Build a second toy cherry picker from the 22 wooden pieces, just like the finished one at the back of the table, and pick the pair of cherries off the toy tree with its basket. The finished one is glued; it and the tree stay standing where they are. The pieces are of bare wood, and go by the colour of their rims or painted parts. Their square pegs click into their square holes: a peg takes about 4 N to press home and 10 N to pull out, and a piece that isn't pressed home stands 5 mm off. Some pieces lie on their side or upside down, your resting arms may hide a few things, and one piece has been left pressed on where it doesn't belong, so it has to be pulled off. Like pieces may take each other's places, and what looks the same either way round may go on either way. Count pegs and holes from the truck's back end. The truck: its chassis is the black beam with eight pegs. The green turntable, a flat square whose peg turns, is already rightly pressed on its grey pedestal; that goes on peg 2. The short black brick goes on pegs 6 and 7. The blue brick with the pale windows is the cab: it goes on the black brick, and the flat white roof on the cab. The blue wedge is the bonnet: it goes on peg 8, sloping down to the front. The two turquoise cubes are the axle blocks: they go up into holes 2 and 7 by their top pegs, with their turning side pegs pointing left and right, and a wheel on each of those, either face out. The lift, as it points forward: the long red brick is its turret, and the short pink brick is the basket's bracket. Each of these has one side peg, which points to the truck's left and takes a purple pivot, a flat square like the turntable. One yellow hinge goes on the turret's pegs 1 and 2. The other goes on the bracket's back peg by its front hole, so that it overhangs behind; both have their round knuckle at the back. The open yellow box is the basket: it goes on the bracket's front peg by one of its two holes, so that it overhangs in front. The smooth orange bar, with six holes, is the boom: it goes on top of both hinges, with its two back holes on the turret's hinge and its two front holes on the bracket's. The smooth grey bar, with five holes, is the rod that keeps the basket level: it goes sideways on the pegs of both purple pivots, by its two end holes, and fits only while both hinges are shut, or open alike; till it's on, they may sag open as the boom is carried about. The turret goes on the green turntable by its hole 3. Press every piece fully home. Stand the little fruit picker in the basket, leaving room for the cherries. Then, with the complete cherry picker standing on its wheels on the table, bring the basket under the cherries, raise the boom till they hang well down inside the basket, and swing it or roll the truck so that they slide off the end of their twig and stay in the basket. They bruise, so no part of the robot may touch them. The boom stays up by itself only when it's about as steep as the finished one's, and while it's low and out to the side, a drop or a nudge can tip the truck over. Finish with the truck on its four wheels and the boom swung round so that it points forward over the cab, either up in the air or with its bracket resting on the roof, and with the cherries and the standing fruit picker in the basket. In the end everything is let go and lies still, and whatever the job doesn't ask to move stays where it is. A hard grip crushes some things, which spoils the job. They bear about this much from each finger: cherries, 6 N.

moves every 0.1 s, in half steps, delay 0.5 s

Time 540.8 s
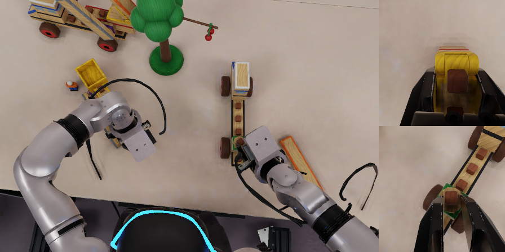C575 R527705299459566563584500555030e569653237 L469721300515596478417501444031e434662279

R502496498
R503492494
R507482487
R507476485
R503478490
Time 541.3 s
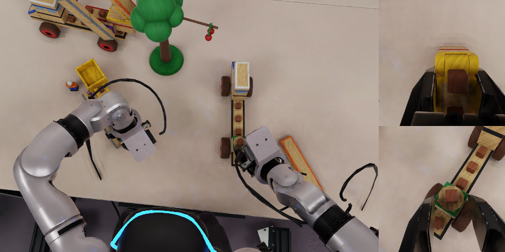C575 R527705299459566563584500554033e569652236 L469721300515596479417501444031e434662279

R501480492
R501482494
R503482494
R501482494
R501482494
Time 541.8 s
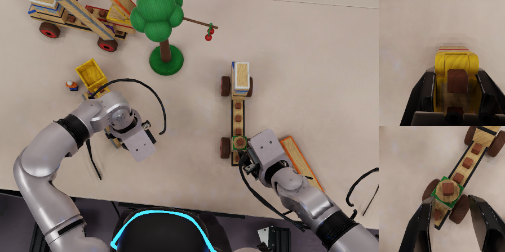C575 R530703296460567563585500553033e568649234 L469721300515596479417501444031e434662279

R501482494
R500488496
R500492500
R498496502 Le504492502
R500496502 Le504492502
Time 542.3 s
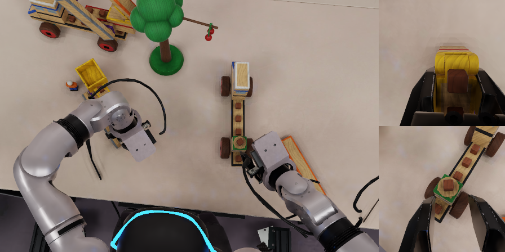C575 R531699294460567563585500553033e567646231 L469721300515596479417501444031e434662279

R500496502 L498504498
R500496502
hold
hold
hold
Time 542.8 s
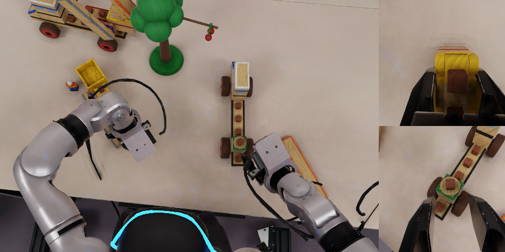C575 R530698294459567563584501554033e566645229 L469721300515597479417501444031e435661279

L500498498
L500494498
L518492482498492500490
L537492468500484500490
L549492465500478498490
L549492471502476498490
L542492480502474500490
L539492486504474500490
L537494490504476500490
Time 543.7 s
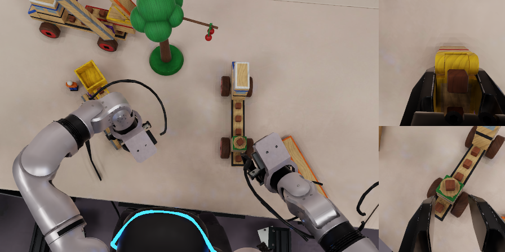C575 R530698294459566563584501554033e566644229 L471721297515596478420499440031e435660279

L537492492504476498490
L538490494504476498490
L538492494502476498490
L536490496504474498490
L536490496504474498490
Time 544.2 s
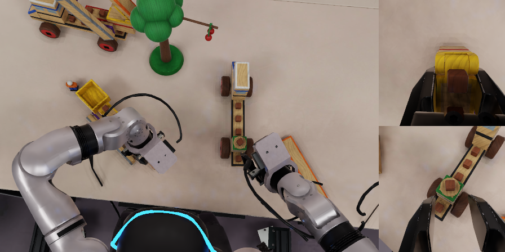C575 R530698294459566563584501554033e566644229 L480721291518596481432499427031e436658279

L536490494504476498490
L536492494504476500490
L534490497504476500490
L534490497504476498490
L534490497504476498490
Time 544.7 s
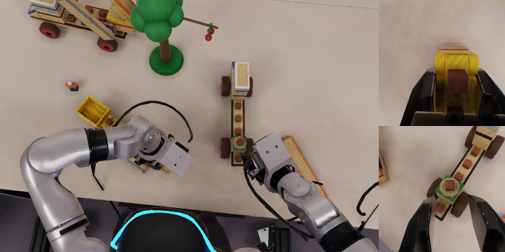C575 R530698294459566563584501554033e566644229 L487721289522596485447499415031e440658281

L534492497504474498490
L532492495504476498490e523520508
L530492495504474498490e523522506
L532490499504474498490
L534490495504476498490
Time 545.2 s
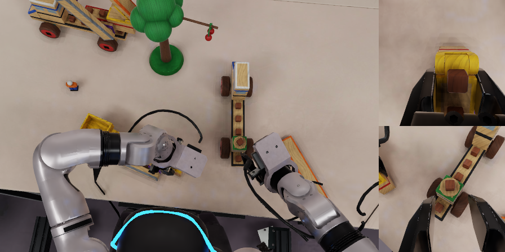C575 R530698294459566563584501554033e566644229 L494721287524597490463500407031e445660283

L522492502504484498490
L511496505502492498490
L505498508
L505500508
L505498508504500500518
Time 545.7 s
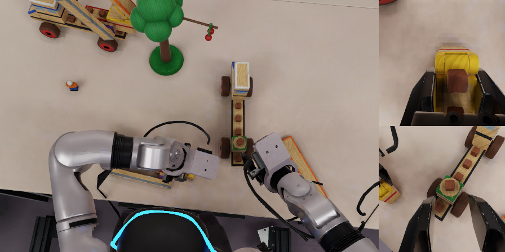C575 R530698294459566563584501554033e566644229 L501721284525597495480500402031e449664284

L505498506504500500518
L505498506504500500516
L501498506
L501498506
L500498504
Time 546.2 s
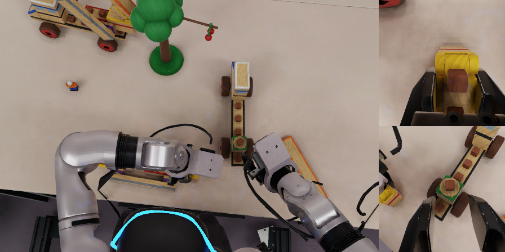C575 R530698294459566563584501554033e566644229 L501721284525597495483499401032e451665284

L500498504
L500486502
L498478502
L494456501
L494440499
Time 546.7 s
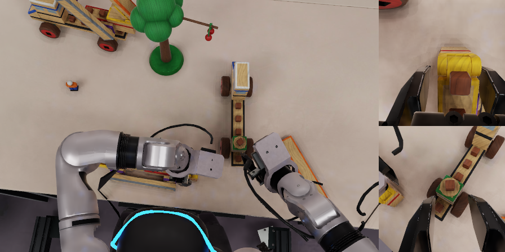C575 R530698294459566563584501554033e566644229 L502721284525597496483500401048e451665284

L494434497
L493440495
R474488499500488502520 L466462497495502490525
R447476497502478504520 L440482502494500482525
R429472493503470506512 L428494507498502478514
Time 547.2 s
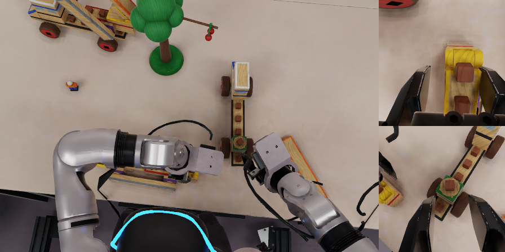C575 R530698294459566563584501554033e566645229 L501715286525597498484503401048e449661284

R425480489501468506500 L432498505498506478500
R425486489501468506500 L430500503498508476500
R427492489501470506500 L428500507498508476500
R429496491502470504500 L430498505498508478500
R429500491502470504500 L430498507498508478500
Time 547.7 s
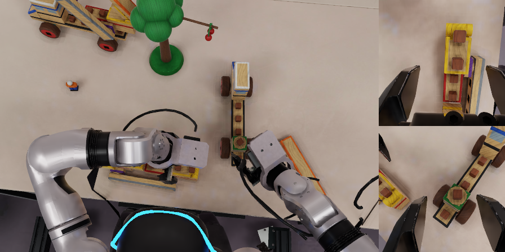C575 R524694294452564560578501562052e567646232 L491706287533594496487501401072e438656278

R433502493504470502500 L429498509498506478500
R435502496504472502500 L427498509500506476500
R436502498506472501500 L425496510500506476500
R436504498504472502500 L423496512498504476500
R436516498504470502500 L431506511498504476500
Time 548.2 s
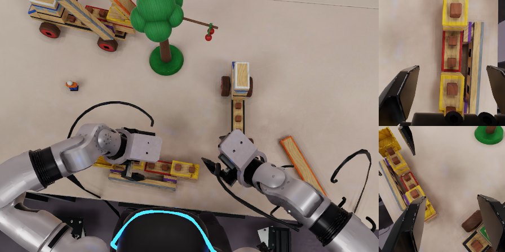C575 R506692291434560546560505580052e568653241 L475706289549587493486500401073e420657264

R432526499506468501500 L437516510498502476500
R438528498506472501500 L450518507498500476500
R448542499506478501500 L470510505498498484500
R456558500506480501500 L486502501499498492500
R458566500506482501500 L496500498
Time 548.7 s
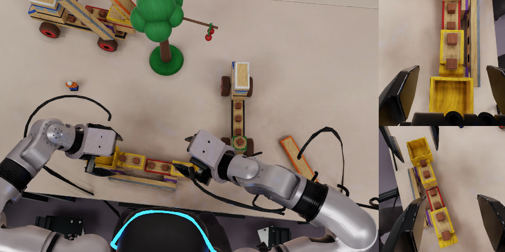C575 R491692290423555531540505591052e564660254 L458706291563577490484501401073e415658255

R470552501506486501500
R472542501506490499500
R474534501506492499500
R470530499504492500500
R476526500504492502500
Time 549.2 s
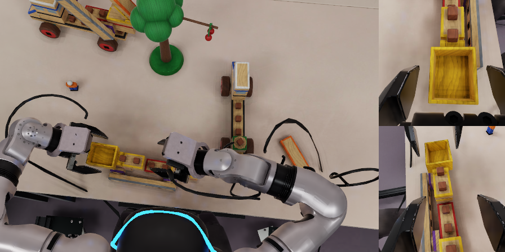C575 R478702289417552518524504597052e558669264 L452708292570571490483502401073e415660256

R480520498502494502500
R484516498502494502500
R483512496502494500500
R483512496504494500500
R483510496502494500500
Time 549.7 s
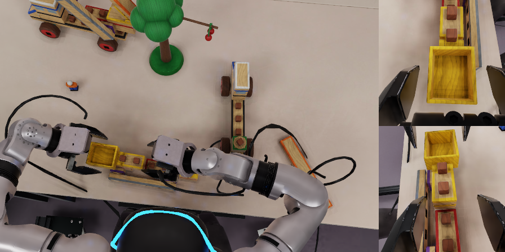C575 R473710290416552514519503598052e553676267 L452708292570570489484501401073e415660256

R483510496502494502500
R487506495
R491502495
R495498494
R493496493
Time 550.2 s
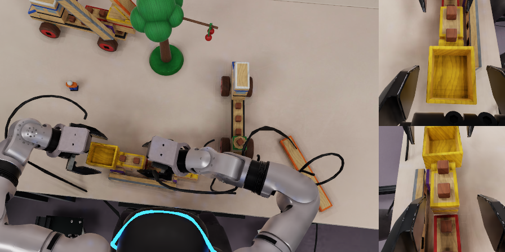C575 R470713290415552513517502599052e550678268 L452709292571570489484501401073e415660256

R493496493
R493496493
R495496494
R495498494
hold
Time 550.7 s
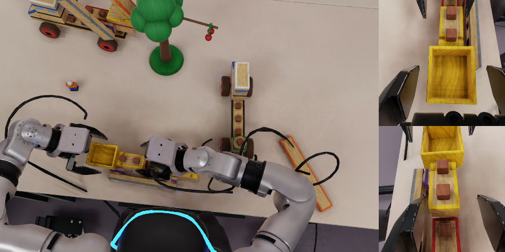C575 R469714290415551512516503599052e549679268 L452709292571570489484501401073e415660256

hold
hold
hold
L502508500
L506518497500504500500
L510522497
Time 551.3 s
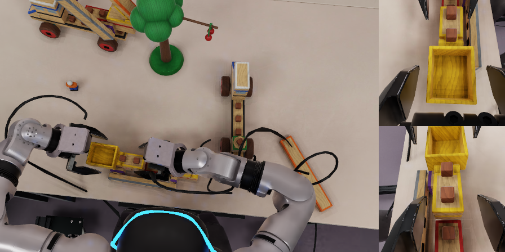C575 R469714289415551511514502599052e549679268 L452709292571570489484501401073e415661256

L512520497
L510516497
L510512497
L512512497
L514514499
L510512497
L508508497
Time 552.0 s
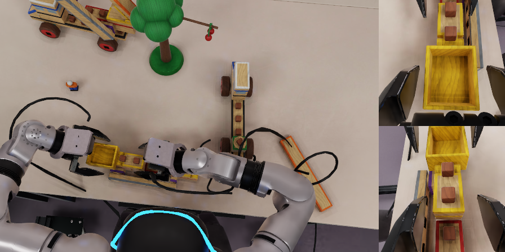C575 R469714289415551511514502599052e549679268 L453712291570570489483501401073e415662257

L506506497
L504504498500502500460
L502504500500502500460
L502502500500502500460
L504502498498502500460
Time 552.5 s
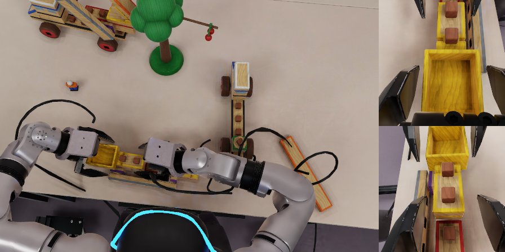C575 R469714289415551511514502599052e549679268 L455714291571570489483501401073e415663257

L504502498498502500460
L504502498498502500460
hold
hold
hold
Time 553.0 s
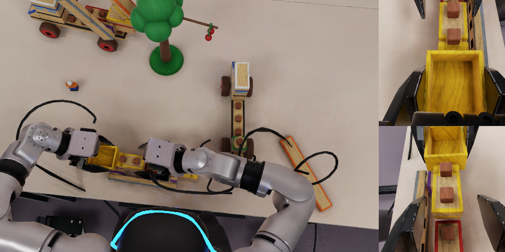C575 R469714289415551511514502599052e549679268 L455714291571570489483501401052e415663257

hold
R490502499502502500500
R478506496502504498500
R472512499
R476514502
R483514510
R487510509
R489508509
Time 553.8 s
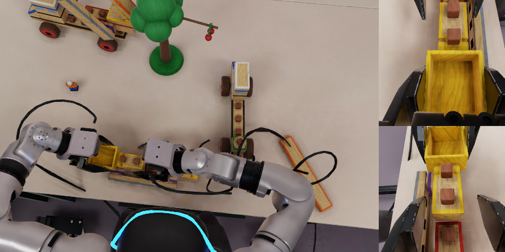C575 R467714289415551512515501599052e547680269 L455714291571570489483501401052e415663257

R489508509
R489508509
R491506509
R493504509
R495502507504502500460
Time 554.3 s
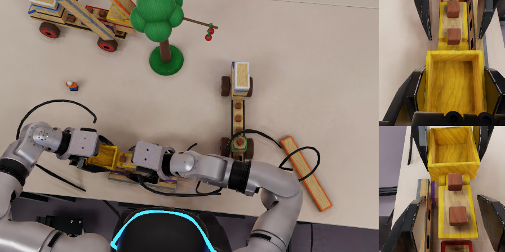C575 R462717288415551512515502599052e543682270 L455714291571570489483501401052e415663257

R499500506502502500460
R500498504502500500460
R500498502500500500469
R500498502500500500469
R500498502500500500469
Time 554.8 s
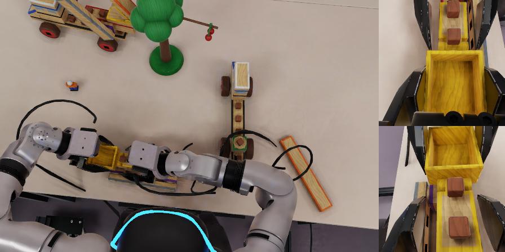C575 R460718289415552512516502599040e541683270 L455714291571570489483501401052e415663257

hold
hold
hold
hold
R498494502 L500504500
R498490502 L500506498
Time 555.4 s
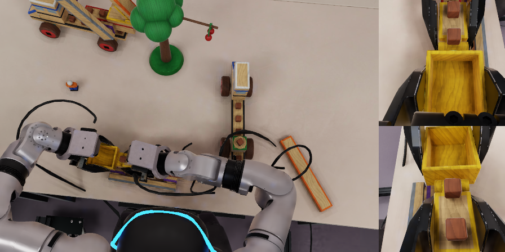C575 R460719290416552513516501599031e541683271 L455714291571570489483501401052e415663257

R498488500 L502506498
R498484500 L502508498
R498480500 L500508496
R496478500 L498508496
R494476501 L498508496
R490472501503500506490 L496508496
R490468499503498508490 L494508497
R488464499503498510490 L492508497
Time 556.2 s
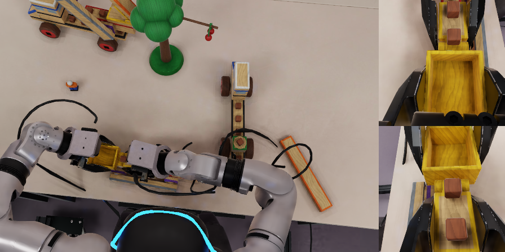C575 R461718290417554513516500599031e541683271 L456714291571569488482502402052e416663258

R486460499503498510490 L491508495
R484456500503498510490 L489508495
R484454500503498512490 L489508495497498506490
R482450500503498514490 L487506495497498506490
R480454500504496516490 L485508495497498506490
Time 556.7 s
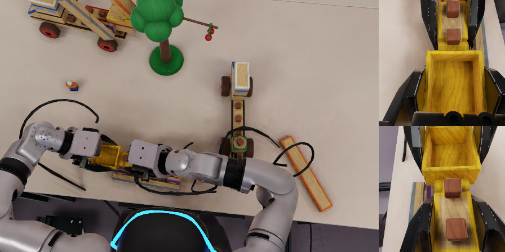C575 R462718290419556514517500599031e541681271 L457713291573568488481503402052e416663258

R478456500504496516490 L485510495495496507490
R478458500504496516490 L485512493495496509490
R478460500504496516490 L483512494495496509490
R478460500504496516490 L485512495495498509490
R478460500506496516490 L485514495495498507490
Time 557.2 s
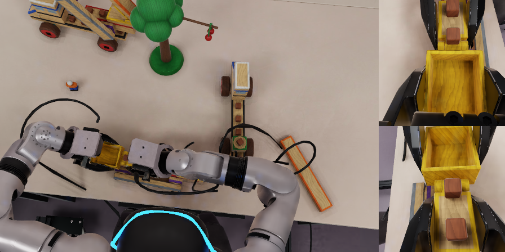C575 R463716290420558514518500598031e542680272 L458712292573567488480505402052e416663258

R480464500503496514490 L485514495495498507490
R482468500503498514490 L485516493495498509490
R484474500503498512490 L485520491493498509490
R484476498503498510490 L485520489493498509490
R485480495503498508490 L487522489493498509490
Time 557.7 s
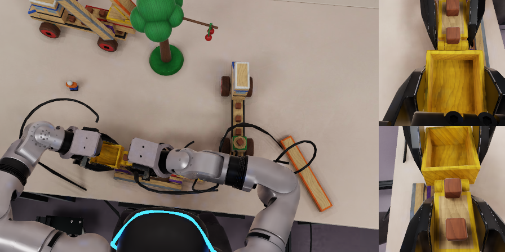C575 R463715290420558514518500598031e542680272 L458712292573567489481505402052e416663258

R487482495501498508490 L487522489493498509490
R488484497501496508490 L489524489491498509490
R490486497501496506490 L489524489493498509490
R490488497501498506490 L489524489493498509490
R490486497501498506490 L489526489493498509490
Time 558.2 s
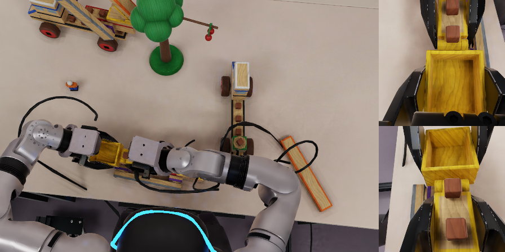C575 R463714291419557515519500598031e542679272 L458710293574567490481507402052e416663258

R492484497 L491530489493498509490
R494482497 L493532489493500507490
R494482497 L493532489493500507490
R492478497501498506490 L491534489493500509490
R490476497501498508490 L489534487491498509490
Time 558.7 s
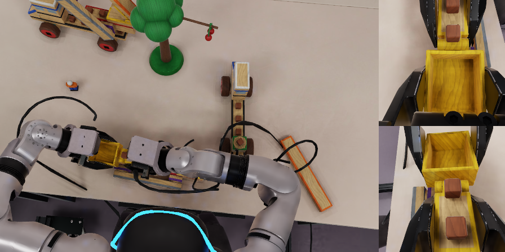C575 R462713291418556515518500598032e542679272 L457710293574567490481506402052e415662257

R489478495501498508490 L489534487491498509490
R487480495501498510490 L487532487491498511490
R492486497501498508490 L489528487491498509490
R551600511490512457490 L497514490494502505490
R560612520487516453490 L497514490494502505490
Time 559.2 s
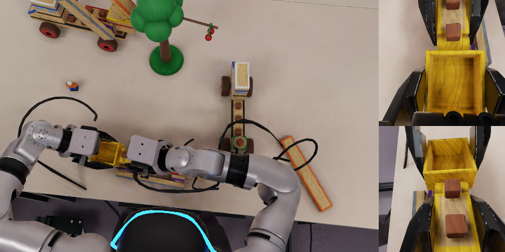C575 R463712291420558516518499598032e541678273 L458711293574566491481507402052e416663258

R550592513490512461490 L495514490494500505490
R537568504491506471490 L497512492
R526550501494504477490 L497512492
R522538500496502480490 L497512490
R520536498496502482490 L497512490
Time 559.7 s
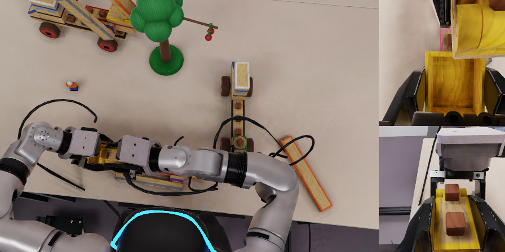C575 R455699289409540513513498599031e541677274 L456714292572569490483504402052e416664258

R520534498496502482490 L497504490
R520536500496502482490 L497496490
R520536500496502482490 L495498490
R520534500496502482490 L495500490
R520534498496502482490 L495500492
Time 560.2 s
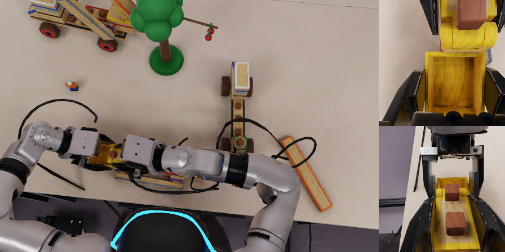C575 R457703290411544514515500599031e541678273 L456714292572569490483504402052e416664258

R520534498496502482490 L495500492
R520534500496502482490 L495500492
R520534500496502482490 L495500492
R520534500496502482490 L495500492
R520534500496502484490 L497500494
